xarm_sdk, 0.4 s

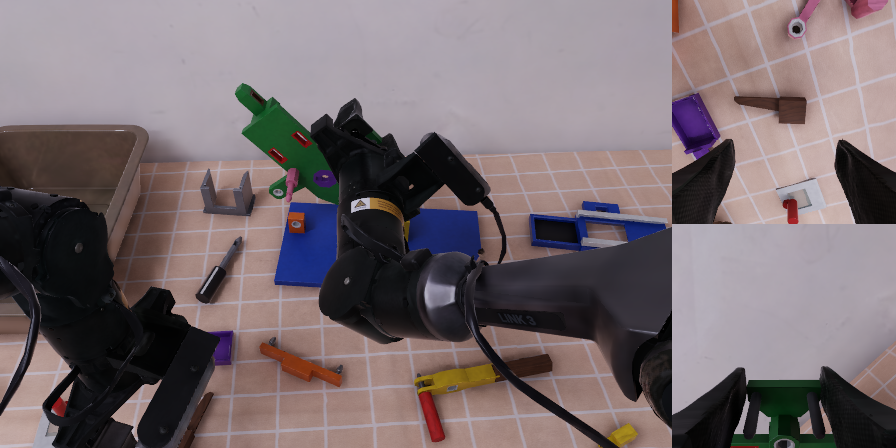R 488 -9 181, 100 -2 -4, -4 -64 -77, 50. L 238 196 73, -1 -4 -100, -96 29 -1, 72. Camera 14 18 543, 68 2 -73, -1 -100 -3
right.set_servo_cartesian([488.3, -9.0, 181.3, -93.0, -39.9, -89.0])
right.set_gripper_position(419)
left.set_servo_cartesian([238.0, 196.0, 73.5, -179.6, -2.3, -106.7])
left.set_gripper_position(611)

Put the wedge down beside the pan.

right.set_servo_cartesian([487.2, -25.0, 165.4, -92.7, -40.4, -89.1])
right.set_gripper_position(329)
left.set_servo_cartesian([268.2, 150.8, 98.2, -183.0, -20.7, -80.3])
left.set_gripper_position(847)
